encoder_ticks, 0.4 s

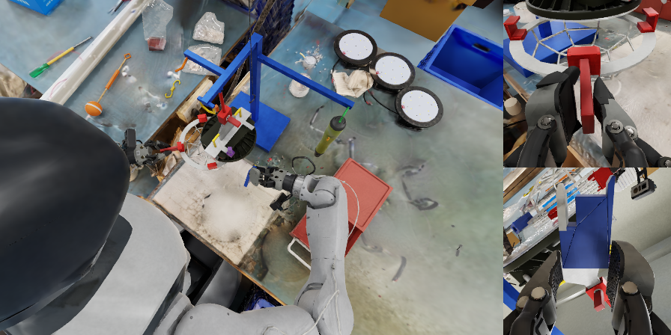R joints -29 -44 21 -75 -157 56 -57, 395 -82 186, -21 94 -29, -82 -1 58, 39. L joints 124 -63 -98 -105 84 -38 35, 293 230 140, 74 -68 0, -68 -74 -1, 10. Camera 190 -218 992, 25 18 -95, 58 -81 0
1716,1549,2292,1195,262,2689,1403,39,3456,1330,930,848,3000,1611,2441,10

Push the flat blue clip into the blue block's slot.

1715,1548,2294,1195,262,2689,1402,0,3443,1330,935,837,2981,1601,2422,0
